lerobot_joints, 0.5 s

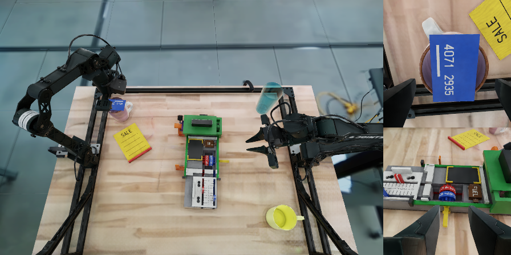R joints -2 39 32 -26 -3 -2, 6 -196 196, -1 85 -53, 100 1 -1, 26. L joints 63 88 73 -75 -1 68, 234 352 146, 0 0 -100, -100 7 0, 74. Camera -262 10 937, 42 0 -91, 0 -100 -1
{"right_j1.pos": -2.2, "right_j2.pos": 39.4, "right_j3.pos": 32.4, "right_j4.pos": -26.5, "right_j5.pos": -3.4, "right_j6.pos": -2.1, "right_grip.pos": 32, "left_j1.pos": 63.1, "left_j2.pos": 88.4, "left_j3.pos": 72.7, "left_j4.pos": -74.9, "left_j5.pos": -1.3, "left_j6.pos": 67.9, "left_grip.pos": 92}

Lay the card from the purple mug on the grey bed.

{"right_j1.pos": -2.2, "right_j2.pos": 39.4, "right_j3.pos": 32.4, "right_j4.pos": -26.5, "right_j5.pos": -3.4, "right_j6.pos": -2.1, "right_grip.pos": 31, "left_j1.pos": 63.9, "left_j2.pos": 87.9, "left_j3.pos": 69.3, "left_j4.pos": -71.5, "left_j5.pos": -0.4, "left_j6.pos": 68.6, "left_grip.pos": 91}
